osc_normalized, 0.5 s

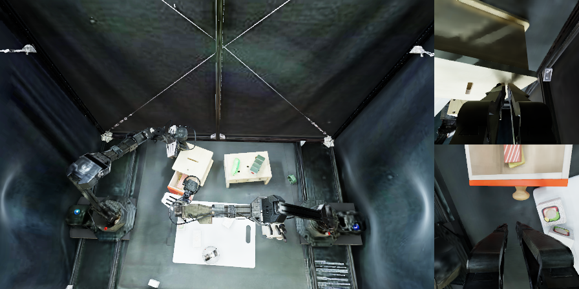R 62 181 102, 37 33 -87, -32 -83 -45, 10. L 320 143 120, 2 -68 -73, 100 4 -1, 0. Camera -206 -7 1256, 44 1 -90, 2 -100 1

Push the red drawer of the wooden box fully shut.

[0.163, -0.036, -0.253, 0.050, -0.077, -0.024, 0.69, -0.002, 0.000, -0.001, 0.000, 0.000, 0.000, 1.00]
